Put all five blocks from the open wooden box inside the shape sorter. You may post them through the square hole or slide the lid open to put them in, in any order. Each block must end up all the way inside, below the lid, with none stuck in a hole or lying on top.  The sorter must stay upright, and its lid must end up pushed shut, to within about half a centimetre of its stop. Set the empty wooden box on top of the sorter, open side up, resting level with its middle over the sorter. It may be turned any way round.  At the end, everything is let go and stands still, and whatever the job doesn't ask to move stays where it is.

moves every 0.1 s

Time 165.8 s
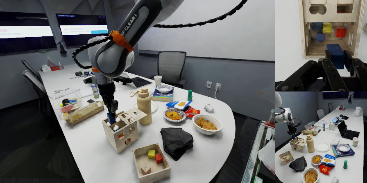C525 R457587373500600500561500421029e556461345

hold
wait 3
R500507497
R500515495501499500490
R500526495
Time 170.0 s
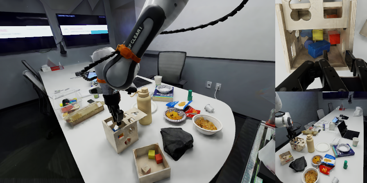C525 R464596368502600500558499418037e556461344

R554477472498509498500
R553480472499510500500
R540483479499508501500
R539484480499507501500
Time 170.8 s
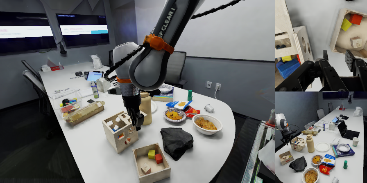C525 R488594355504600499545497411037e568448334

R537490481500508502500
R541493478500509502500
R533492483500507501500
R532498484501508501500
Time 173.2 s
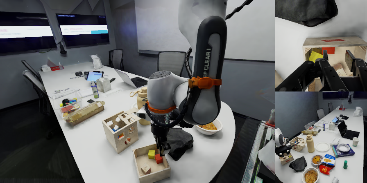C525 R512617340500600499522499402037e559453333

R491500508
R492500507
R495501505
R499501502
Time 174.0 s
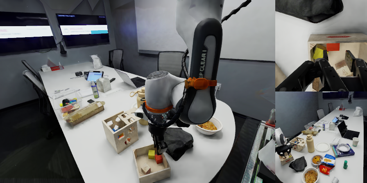C525 R509618342500600500522500402037e558454334

R502499500
hold
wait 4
R500507500500499500500
R499516499500498500500
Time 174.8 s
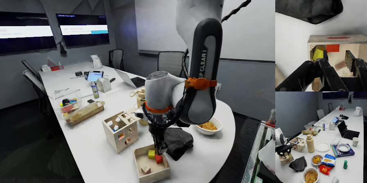C525 R510618342501600500522500403037e558454334

R501521499
R502525499
R502525499
R501524500
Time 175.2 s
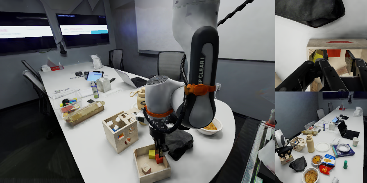C525 R511623342502600501524500403037e554457334

R501523499
R499521499
R497518499
R496516499
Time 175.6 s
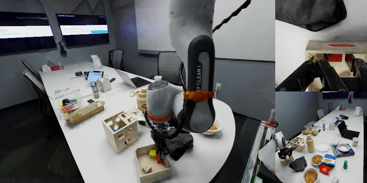C525 R512627343503600500524500403037e551460334

R496513499
R496511499500500503500
R496508498500500503500
R496507498499500503500
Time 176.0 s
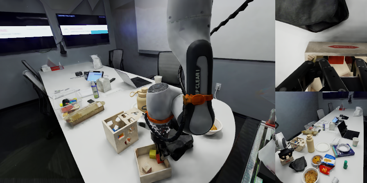C525 R512629343503600501524500403037e549462334

R496506498499500503500
R496505499499501503500
R497505499499501502464
R499504499499500501464
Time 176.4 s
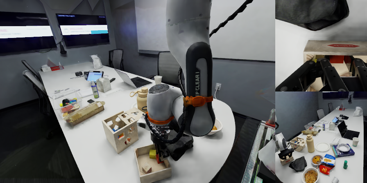C525 R511630342501600500524500403031e548463334

R499502500499500501468
R499501500500500501473
R500501500500500501473
R500501500500500500473
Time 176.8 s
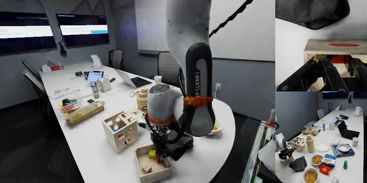C525 R511630342500600500524500403028e548463334

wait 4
R507500497499500498490
R513499495499500497490
R514487494499500496490
R515476494498500496490
R515458494498500496490
R513439497
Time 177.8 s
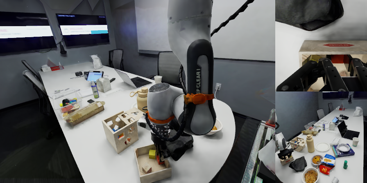C525 R512629340501600498523498403028e550462336

R510422502501497498490
R511412506502495498490
R514430505503495498490
R511431509503492497490
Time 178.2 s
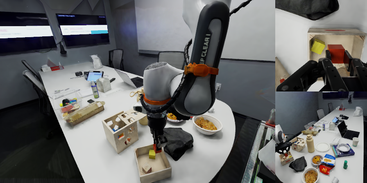C525 R509609341500600497525497403028e567448333

R506433511502490497490
R491434518501487497490
R479435526501486497490
R472449529501487498490
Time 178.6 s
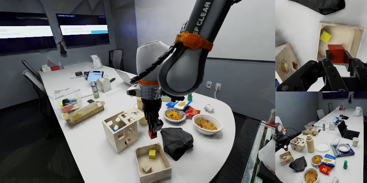C525 R503592348501600499534499406028e577442326

R469463528500488498490
R469476525499489498490
R480486515498492497490
R477493515498492497490
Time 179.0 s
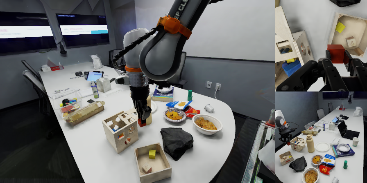C525 R494585355500600501541501409028e577441326

R474497518498491497490
R468498523498490497490
R476499518498492497490
R473500520498492497490
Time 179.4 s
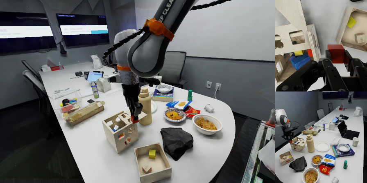C525 R485585361500600500546500411028e572445333

R471500520499491497490
R466499523499490497490
R473498516499492497490
R471501517499491497490
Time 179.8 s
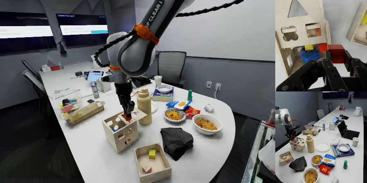C525 R476586368499600500550500414028e567450339

R471503516499491497490
R471504516499490497490
R473503515499491498490
R481501509499493498490
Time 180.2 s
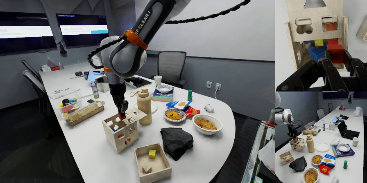C525 R468588374499600500555500416028e562456344

R486502506500493498490
R490503503500493498490
R492503502500494498490
R493502501500494498490
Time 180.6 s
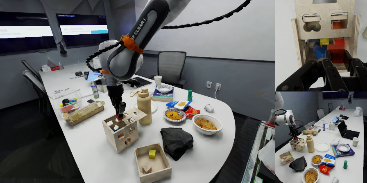C525 R465591376499600500557500418028e560459346

R493501501500494498490
R493500500500494498490
R493500500500494498490
R494500500500495498490
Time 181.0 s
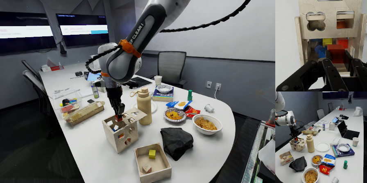C525 R463593377499600499559500419028e558462348

R495498499500495498490
R497496498500495498490
R498493498501496498490
R499492497501496498490
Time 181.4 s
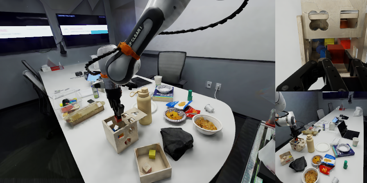C525 R462595378499600500559500420028e557464349

R500491497501496498490
R500491496500496498490
R501492496500497498490
R502493498
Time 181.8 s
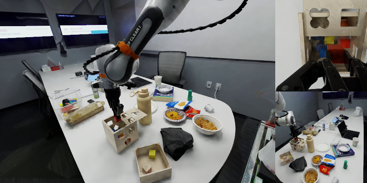C525 R461594378500600500561500421028e556464348

R503494498
R504495499
R504496499
R503498499
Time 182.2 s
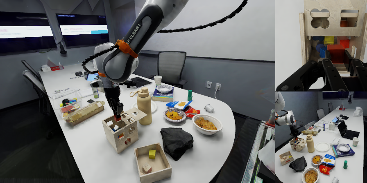C525 R461593378501600500562500422028e556463348

R503499498
R502501497
R502501497
R502501497
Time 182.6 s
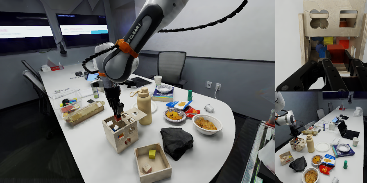C525 R462593378501600500562500422028e557463347

R501500498
hold
hold
hold
